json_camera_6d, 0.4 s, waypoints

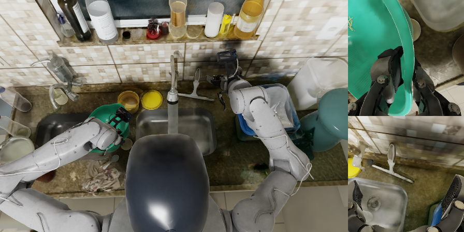R 194 -171 943, -18 -50 85, 98 -19 9, 121. L -239 100 1025, 7 17 98, 82 54 -15, 5. Camera 1247, 0 -40 -92
{"right": {"position": [0.194, -0.171, 0.943], "rotation": [-0.116, -0.846, -0.520, 0.977, -0.191, 0.092], "gripper": 0.121}, "left": {"position": [-0.239, 0.100, 1.025], "rotation": [0.561, -0.821, 0.102, 0.825, 0.544, -0.153], "gripper": 0.005}}

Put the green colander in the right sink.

{"right": {"position": [0.194, -0.171, 0.943], "rotation": [-0.116, -0.846, -0.520, 0.977, -0.191, 0.092], "gripper": 0.121}, "left": {"position": [-0.074, 0.102, 1.032], "rotation": [0.643, -0.737, 0.207, 0.749, 0.662, 0.034], "gripper": 0.000}}
